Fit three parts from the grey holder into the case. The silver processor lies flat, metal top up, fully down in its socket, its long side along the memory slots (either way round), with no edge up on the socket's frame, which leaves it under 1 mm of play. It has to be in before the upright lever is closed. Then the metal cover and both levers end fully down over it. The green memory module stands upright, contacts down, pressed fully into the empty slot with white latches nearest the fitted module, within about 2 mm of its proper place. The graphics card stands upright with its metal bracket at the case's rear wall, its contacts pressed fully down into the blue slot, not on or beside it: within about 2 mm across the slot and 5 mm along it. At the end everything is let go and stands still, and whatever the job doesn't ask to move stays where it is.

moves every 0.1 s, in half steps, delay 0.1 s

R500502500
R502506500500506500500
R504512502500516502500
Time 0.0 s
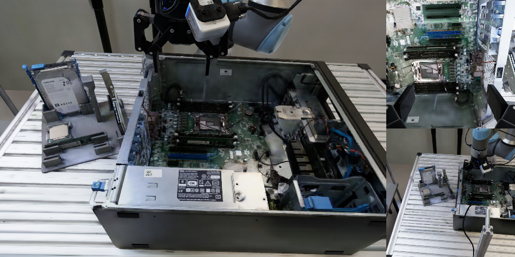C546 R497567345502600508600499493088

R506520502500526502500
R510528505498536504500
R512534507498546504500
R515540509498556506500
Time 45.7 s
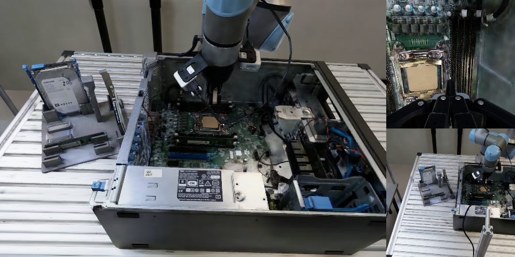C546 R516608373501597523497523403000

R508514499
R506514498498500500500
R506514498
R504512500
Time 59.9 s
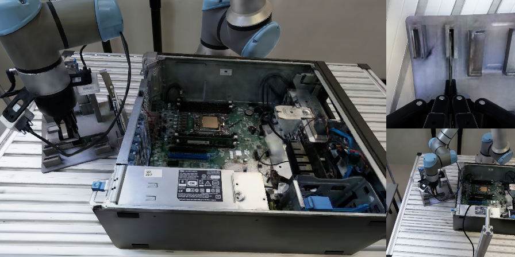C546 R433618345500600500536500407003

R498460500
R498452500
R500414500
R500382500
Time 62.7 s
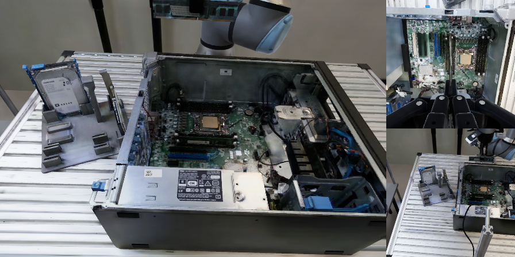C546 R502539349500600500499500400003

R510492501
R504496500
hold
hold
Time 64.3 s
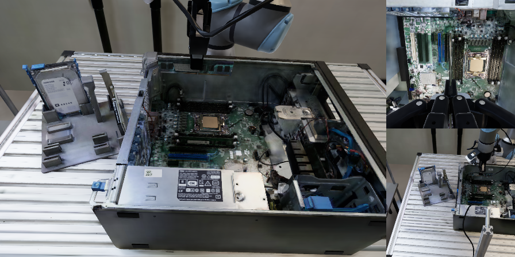C546 R503565343500600500498500400003

R535696519
R540682531
R545674541
R545654545
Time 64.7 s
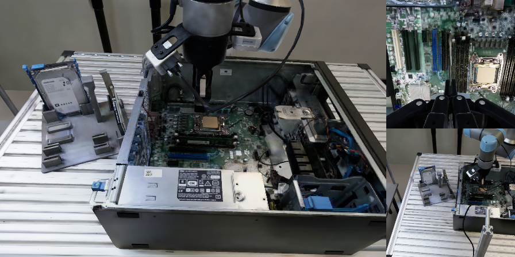C546 R507590344500600500498500400003

R537620541
R528580530
R517546519
R511524513
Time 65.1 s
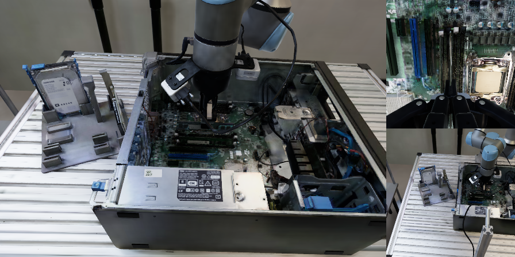C546 R511605348500600500498500400003

R506512506
R504508504
R502506502
R502504502
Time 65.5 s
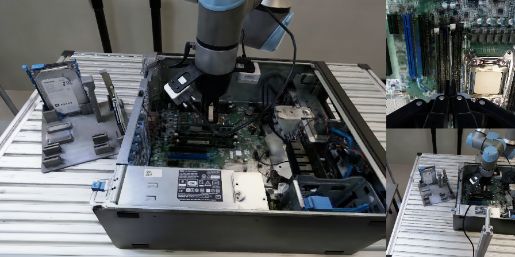C546 R512607349500600500498500400003

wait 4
R500500500
R500502500
R500504500
R500506500
R500508500
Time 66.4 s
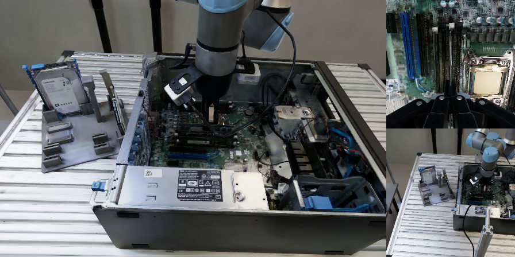C546 R512608350500600500498500400003

R500508500
R500508500
R500508500
R500508500
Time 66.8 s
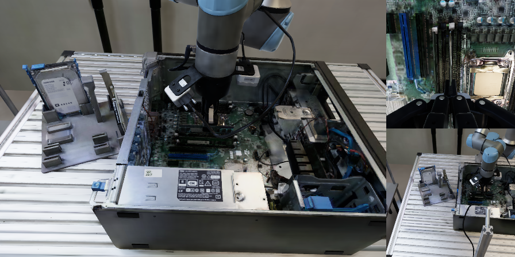C546 R512608350500600500498500400003

R500508500
R500508500
R500506500
R500506500
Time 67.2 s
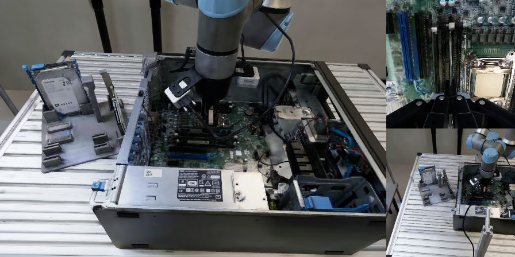C546 R512609350500600500498500400003

R500506500
R500506500
R500506500
R500508500
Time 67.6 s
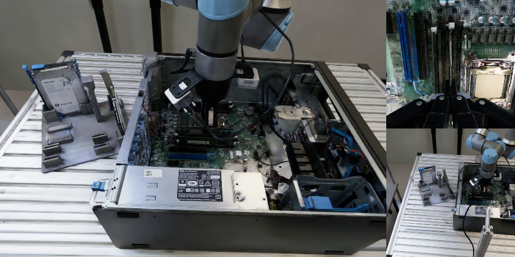C546 R512610350500600500498500400003

R500506500
R500508500
R500508500
R498506500
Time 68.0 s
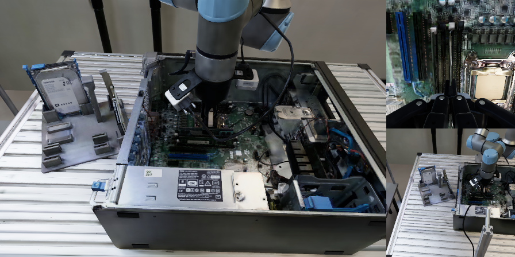C546 R512611350500600500498500400003

R498506500
R498506500
R500506500
R500508500
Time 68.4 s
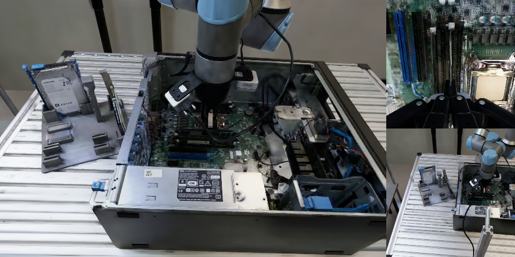C546 R512612350500600501498501400003

R500508500
R500506498
R500506498
R500504498
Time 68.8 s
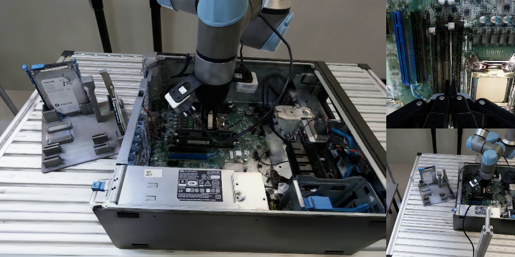C546 R512613350500600501498501400003

R500504498
hold
R500504498
hold
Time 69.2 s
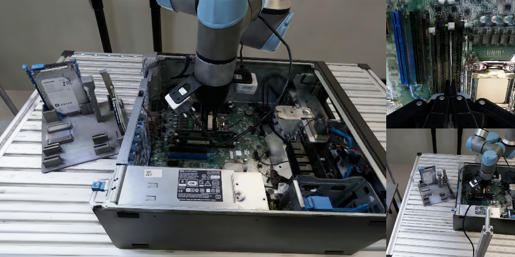C546 R512613350500600501498501400003

R500504498
hold
hold
hold
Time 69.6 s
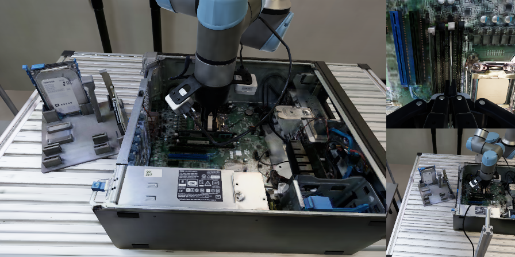C546 R512614350500600501498501400003

hold
hold
R498500498498500500514
R498500498498500500510
R498500498498500500510
